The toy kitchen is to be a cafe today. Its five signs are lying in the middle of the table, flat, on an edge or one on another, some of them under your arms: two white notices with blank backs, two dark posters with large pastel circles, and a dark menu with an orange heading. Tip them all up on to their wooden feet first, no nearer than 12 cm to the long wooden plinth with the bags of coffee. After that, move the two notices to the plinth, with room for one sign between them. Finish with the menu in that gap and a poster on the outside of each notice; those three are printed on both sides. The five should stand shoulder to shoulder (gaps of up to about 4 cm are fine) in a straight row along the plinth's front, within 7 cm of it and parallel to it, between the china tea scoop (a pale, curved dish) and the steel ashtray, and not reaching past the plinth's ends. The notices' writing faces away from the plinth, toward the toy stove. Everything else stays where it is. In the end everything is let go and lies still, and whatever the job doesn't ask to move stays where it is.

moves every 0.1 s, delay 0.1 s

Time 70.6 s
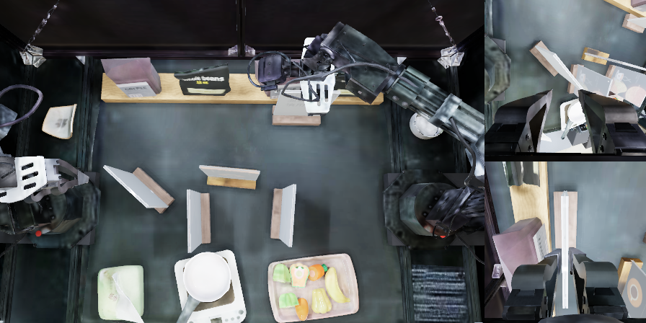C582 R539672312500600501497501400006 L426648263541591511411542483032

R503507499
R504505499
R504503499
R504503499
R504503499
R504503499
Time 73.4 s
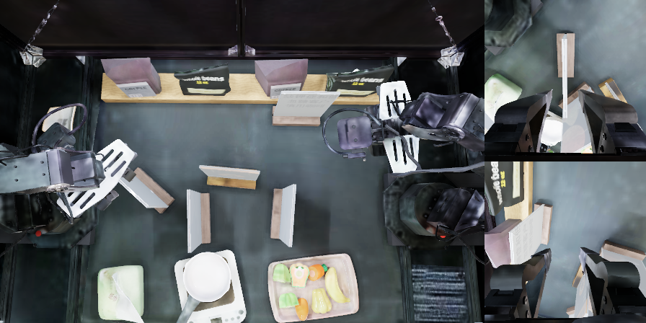C582 R563653283481597516514518403031 L440663261498600499433498426032

R532491447503489513500 L500497500
R526494457502490511500 L500497500
R520497466500491509500
R509500482499495505500
R501501492
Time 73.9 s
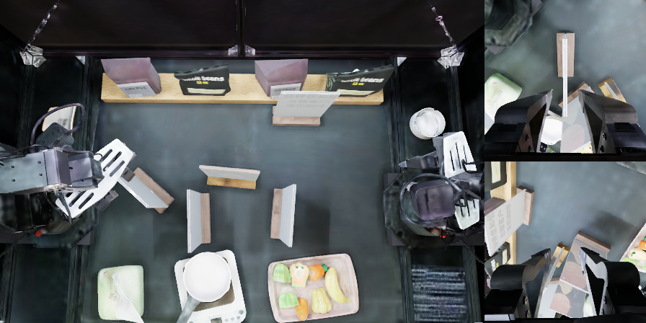C582 R576648264461591517525528407031 L440663261499600499434498425032

R496501497
R495500498
R495501499
R495501499
R495500499
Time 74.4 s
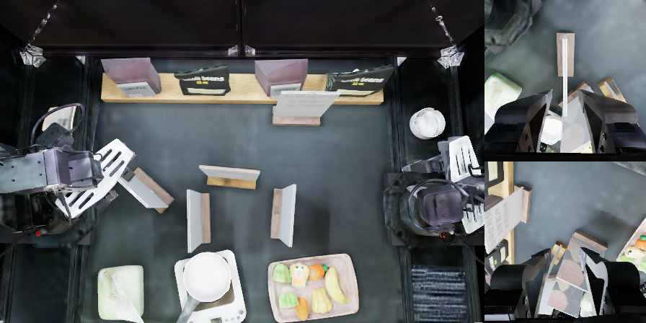C582 R577649263460590516525528407031 L440663261499600499434498425032

R496500500
R498499500
hold
hold
hold
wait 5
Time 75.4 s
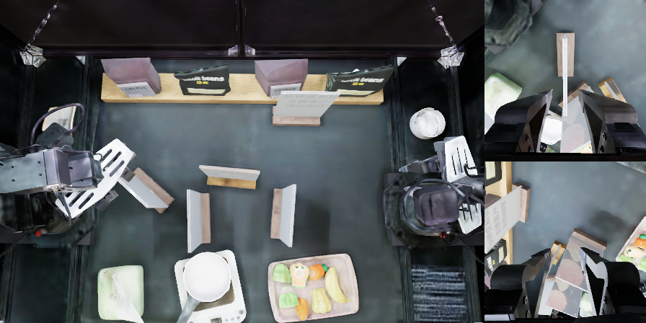C582 R576649263460590515525527407031 L440662261499600499434499425032

hold
L500512500
L500524500
L498530500
L497529500
L497524499
L497518499
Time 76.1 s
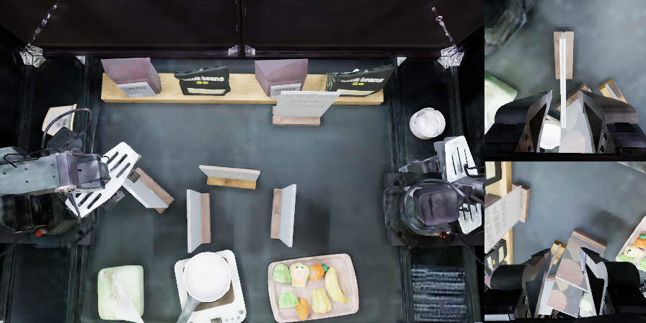C582 R576649263460590515525527407031 L441670261501600499434500425032

L496512500
L496508499
L497506499
L497506500
L496506499
L496506499500500502468
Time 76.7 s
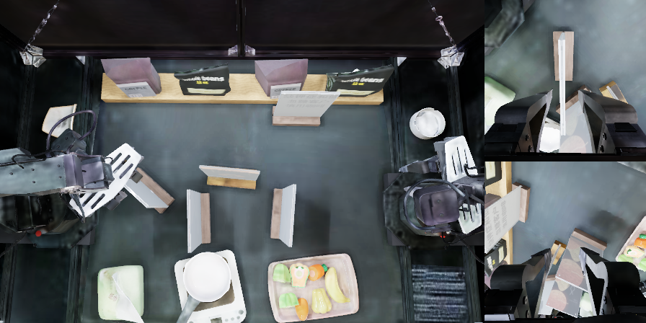C582 R576649263460590515525527407031 L441673261501600499434500425032

L497504500500500502468
L498502500500500501482
L499502500
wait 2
L499495500
L499489500
L500483500
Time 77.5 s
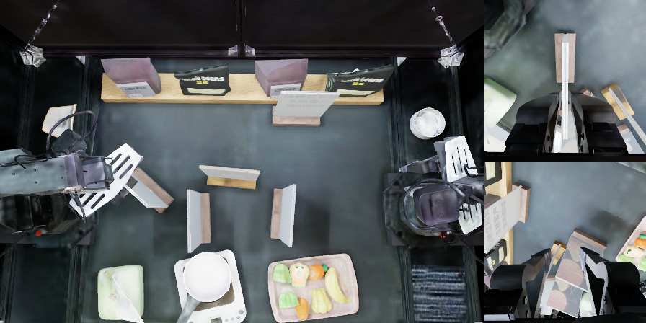C582 R576649263460590515525527407031 L440673261499600499434498425006

L503476501
L504480501
L505487500
L505491501501500497496
L504492501500499497496
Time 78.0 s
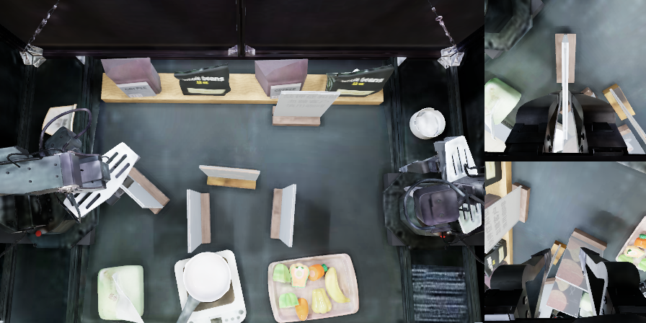C582 R576649263460590515525527407031 L439670261496600499434496425006

L504492501500499497496
L505492500500500497496
L504493501
L502496500
L501498500
hold
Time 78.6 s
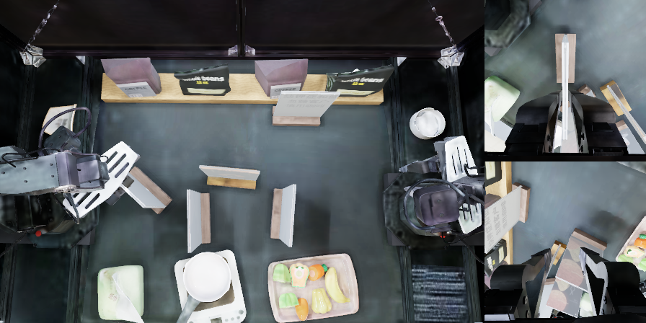C582 R576649263460590515525527407031 L440668261499600499434498425006

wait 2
L504496510501495500496
L509492518501491500496
L518493535501483501496
L525494546500477501496
L530498554500472501496
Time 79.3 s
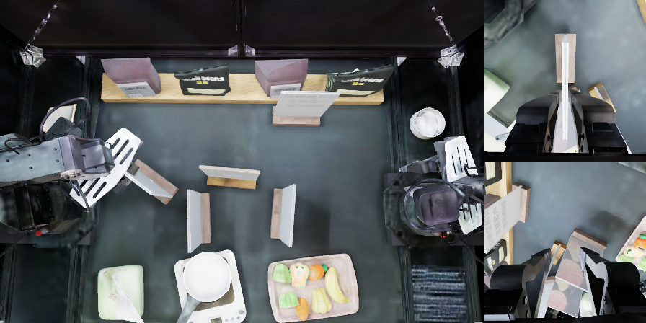C582 R576649263460590515525527407031 L445665269500600499444499417006

L532500556500470501496
L535503555500470500496
L537504555500470500496
L530507555500476500496
L524508555500482500496
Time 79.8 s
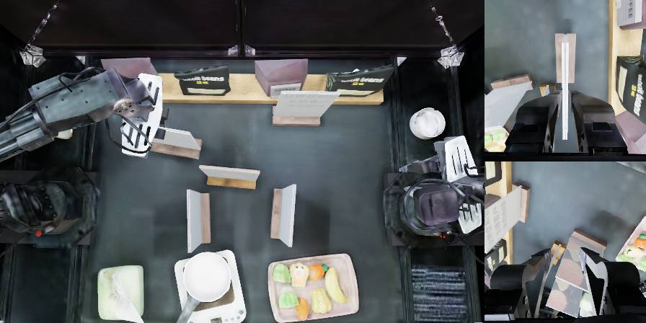C582 R576649263460590515525527407031 L461665293499600499486499401006

L512509548500490500496
L504510541500495500496
L500510528
L500510519
L500509509
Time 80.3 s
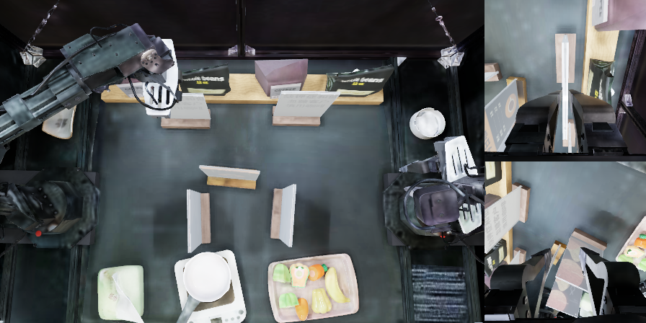C582 R576649263460590515525527407031 L465670310499600498499498400006

L500509504
L499508501
L497509500
L497506499
L496504499
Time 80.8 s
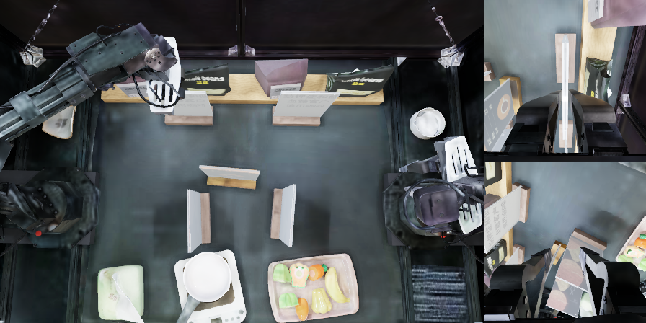C582 R576649263460590515525527407031 L466673312500600499499499400006

L496503499
L496503499
L496503499
L497501500
L497501499
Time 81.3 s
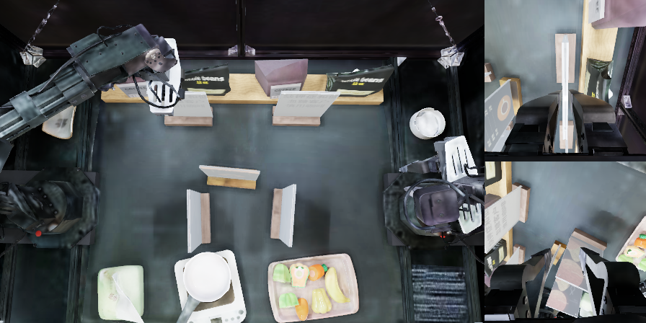C582 R576649263460590515525527407031 L466674312500600499499499400006

L497502499
L498501500
hold
hold
L498502500
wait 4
L500502500500500500518
L500503500500500500518
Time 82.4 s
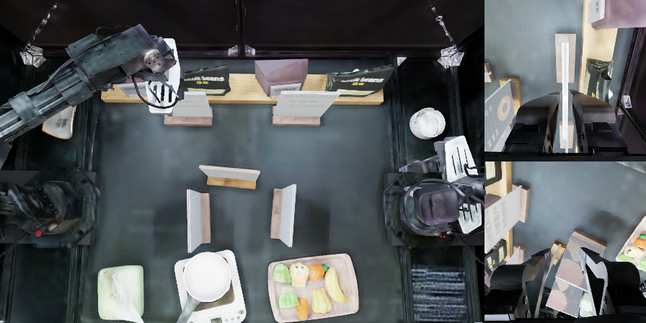C582 R576649263460590515525527407031 L465674312500600499499499400008

L501502500500500500523
L504500500500500499512
L505486499501501499506
L506473499
L522461489503502498500
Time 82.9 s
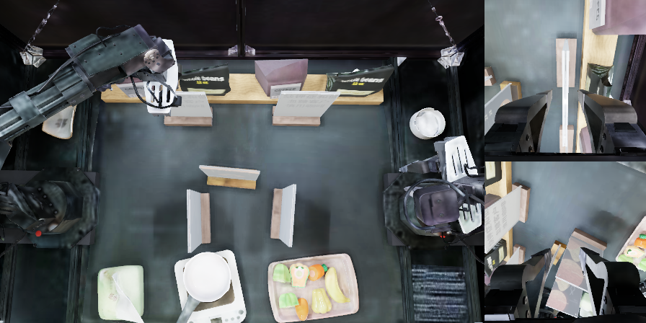C582 R576649263460590515525527407031 L464674312498600498500498400032

L537455479506502497500
L548467456504504498500
L550481440500506499500
L549489433498506499505
L548490433498505498505
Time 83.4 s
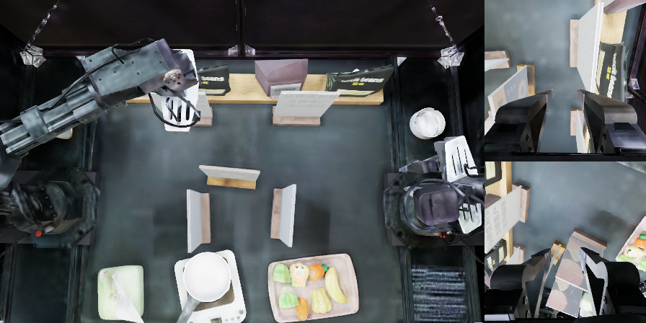C582 R576649263460590515525527407031 L477662299496600501497501400033

L545492433499505497500
L542492433499505497500
L534499446499504497500
L526505459499504496500
L516503478499502496500
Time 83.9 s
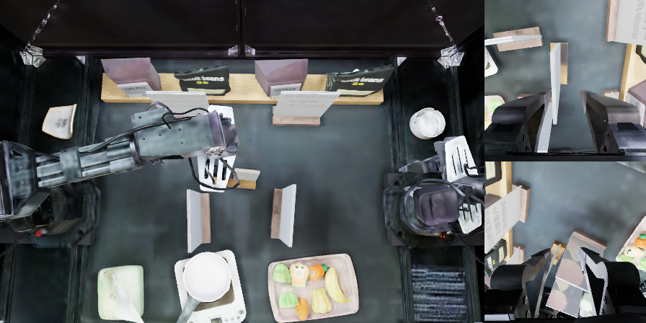C582 R576649263460590515525527407031 L492663274496600499491499400036

L510499488499501497500
L506498492
L505497492
L505496492
L505496492
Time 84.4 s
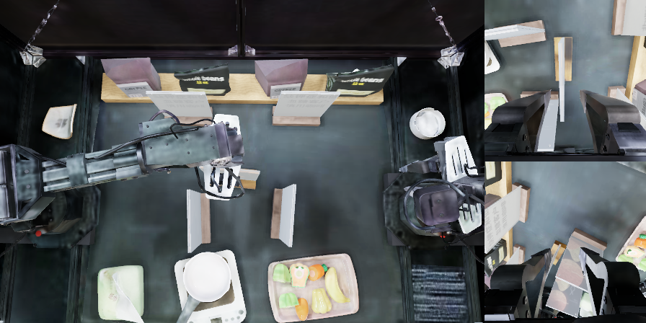C582 R576649263460590515525527407031 L494664271498600499491499400036

L504496494
L504496496
L503498497
L502499499
hold
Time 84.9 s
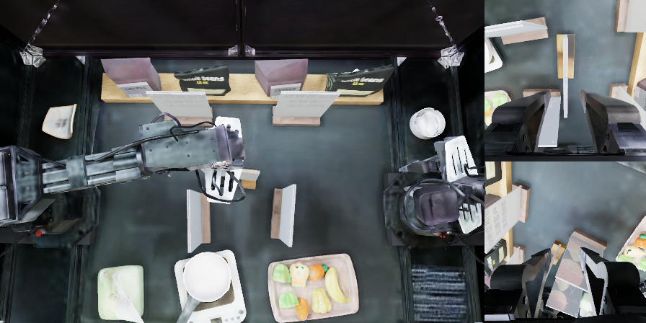C582 R576649263460590515525527407031 L495663270499600499490498400036

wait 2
L499512500
L499524501
L498528500
L497526500
L497520500
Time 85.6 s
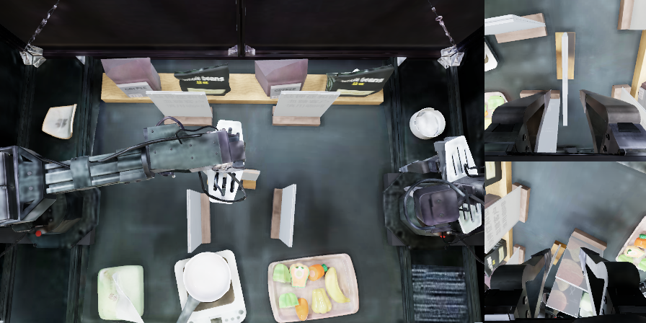C582 R576649263460590515525527407031 L496669270500600499490499400036

L497516500
L497511500500500501494
L496507500500500501494
L496504500
L496503500
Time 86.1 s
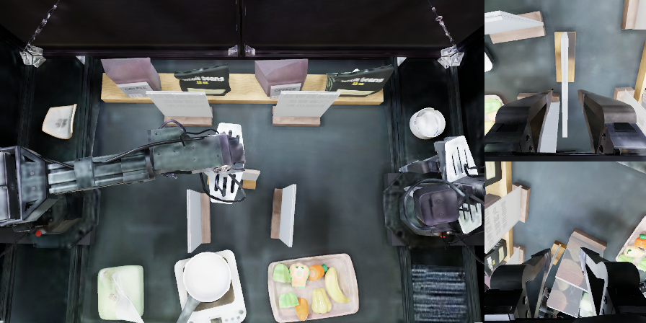C582 R576649263460590515525527407031 L496674270501600499490499400031

L497503500
L497502500
L497501500500500501470
L498500500500500501470
L499500499500500501484
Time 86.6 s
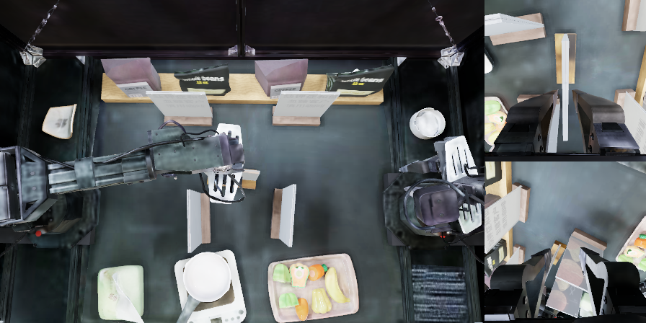C582 R576649263460590515525527407031 L495674270500600499490499400012

L499500500501500500495
L499500500501500500495
L499499500500500500495
L500494501
L500488501
L501481499
L504476500
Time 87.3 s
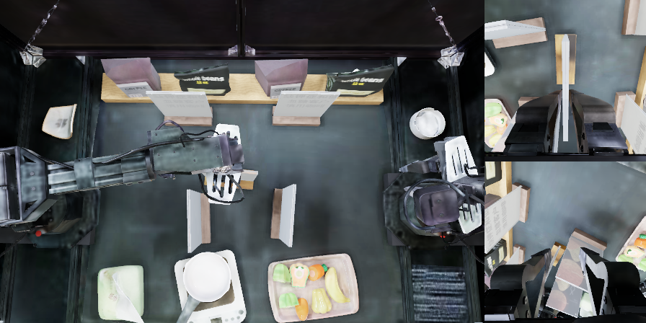C582 R576649263460590515525527407031 L494673269498600498491498400006

L505481500
L504487501
L504491500
L505492500
L505492500
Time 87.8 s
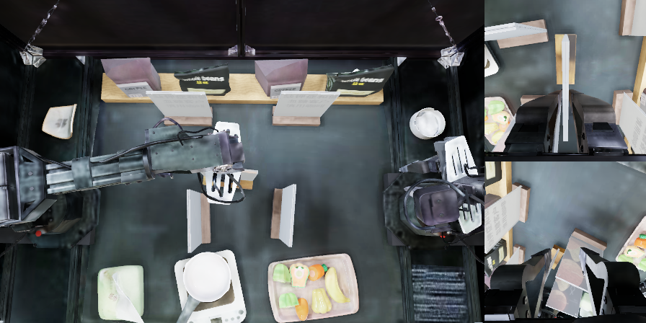C582 R576649263460590515525527407031 L494670269497600498491498400006

L504492500
L503493500
L502496500
L501496500
L501497500
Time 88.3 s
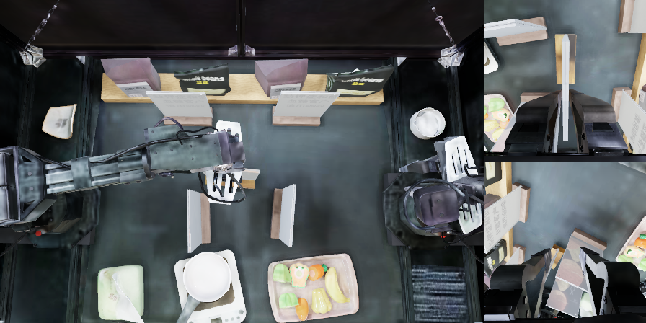C582 R576649263460590515525527407031 L495669269498600499490499400006

L500497500
L500499500
hold
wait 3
L503497508500499501495
L507494516
